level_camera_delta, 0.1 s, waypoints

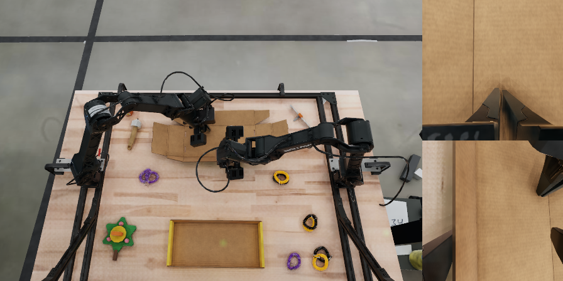R 42 982 399, -43 79 43, 0 -48 88, 80. L -27 1032 509, 48 88 1, 1 0 -100, 1. Camera 1047, -1 91 41, 100 1 0

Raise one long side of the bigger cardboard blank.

R501505513483498504501 L499503499499500501501
